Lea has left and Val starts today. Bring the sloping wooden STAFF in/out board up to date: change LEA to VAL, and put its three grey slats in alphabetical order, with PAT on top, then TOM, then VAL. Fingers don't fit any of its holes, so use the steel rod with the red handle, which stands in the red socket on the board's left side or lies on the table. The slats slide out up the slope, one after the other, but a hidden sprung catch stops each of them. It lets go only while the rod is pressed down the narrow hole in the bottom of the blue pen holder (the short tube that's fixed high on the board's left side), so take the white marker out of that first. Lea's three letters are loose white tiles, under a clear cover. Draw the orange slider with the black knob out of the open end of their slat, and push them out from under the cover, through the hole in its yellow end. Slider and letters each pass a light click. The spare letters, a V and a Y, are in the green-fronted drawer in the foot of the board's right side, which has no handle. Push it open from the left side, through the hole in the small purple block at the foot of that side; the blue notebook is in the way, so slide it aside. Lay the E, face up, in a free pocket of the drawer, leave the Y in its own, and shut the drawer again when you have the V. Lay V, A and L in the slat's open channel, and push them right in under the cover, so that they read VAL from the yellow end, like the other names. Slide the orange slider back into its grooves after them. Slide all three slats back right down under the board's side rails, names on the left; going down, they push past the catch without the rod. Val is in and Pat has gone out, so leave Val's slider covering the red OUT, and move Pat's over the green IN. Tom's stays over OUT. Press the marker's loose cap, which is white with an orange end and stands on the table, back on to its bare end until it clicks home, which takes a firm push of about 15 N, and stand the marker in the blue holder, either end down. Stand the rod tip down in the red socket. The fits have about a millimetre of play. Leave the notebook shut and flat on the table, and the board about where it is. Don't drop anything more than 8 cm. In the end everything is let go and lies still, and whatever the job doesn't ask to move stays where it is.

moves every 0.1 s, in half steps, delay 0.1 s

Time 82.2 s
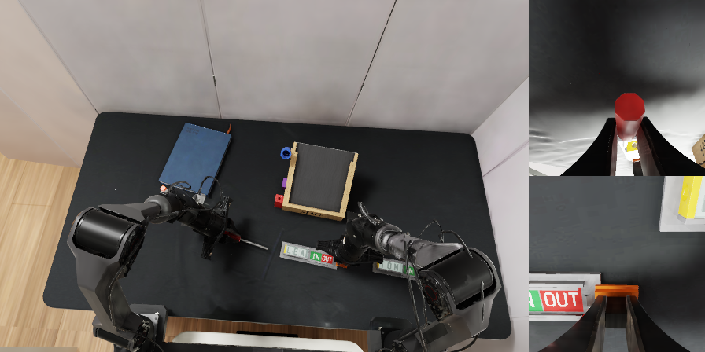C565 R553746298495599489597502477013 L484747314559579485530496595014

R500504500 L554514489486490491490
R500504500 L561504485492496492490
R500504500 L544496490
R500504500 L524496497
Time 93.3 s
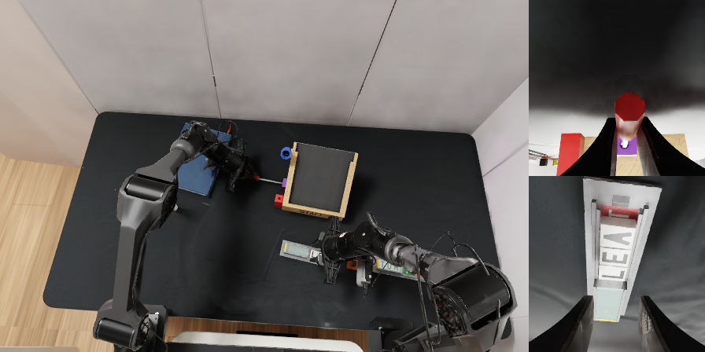C565 R533738302456589512481503402031 L496749359563575483525501597014

R496506502496506500500
R496506500
R496506498
R496508498
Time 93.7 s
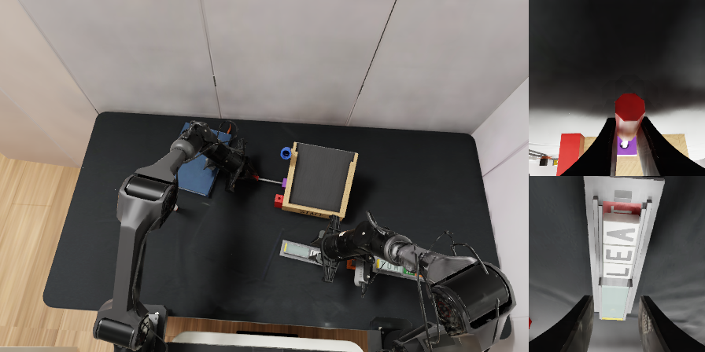C565 R533738303456589512479503402031 L496749359563575483525501597014

R498506498
hold
hold
hold
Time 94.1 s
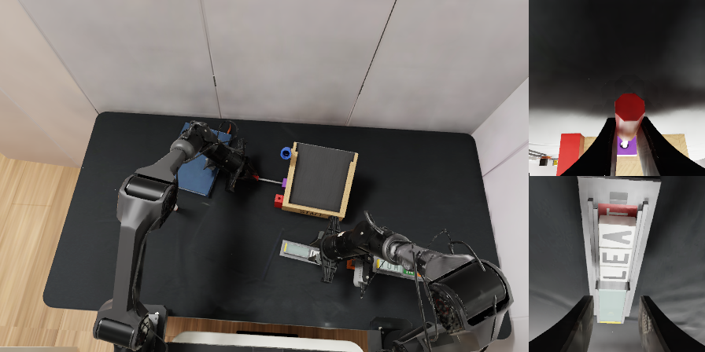C565 R533739302457589511479502402031 L496749359564575483525501597014

R502524502500506500500 L510500497
R506546502500510500500 L520500497
R508540500500508500500 L538502494
R508524496 L554502489
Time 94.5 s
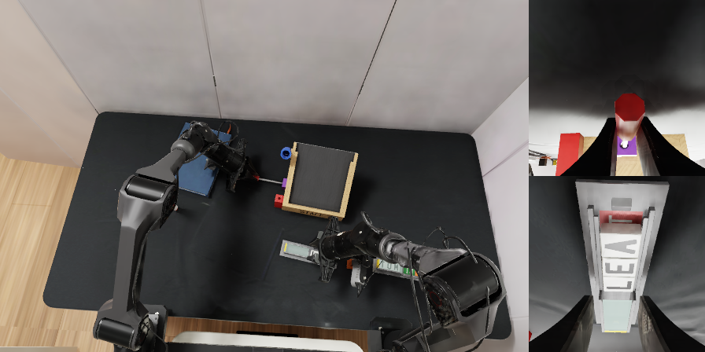C565 R533744304457589514474503403031 L498749359564575483525501597014

R506508496 L563500487
R504504494 L565502487
R504504492 L569502484
R506504492 L573502482
